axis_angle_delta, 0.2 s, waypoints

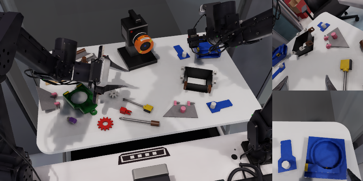R 414 -301 121, 78 -8 -62, -4 -100 8, 85. L 277 11 115, -13 -96 -25, -76 26 -59, 45. Camera -271 78 698, 64 -12 -76, -19 -98 0

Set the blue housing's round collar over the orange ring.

right position: 0.3 -1.9 -2.1; rotation: 0.50 0.74 -0.45 4.4; gripper: 8.5
left position: -0.2 0.0 -0.1; rotation: 0.30 0.95 -0.01 0.7; gripper: 4.4
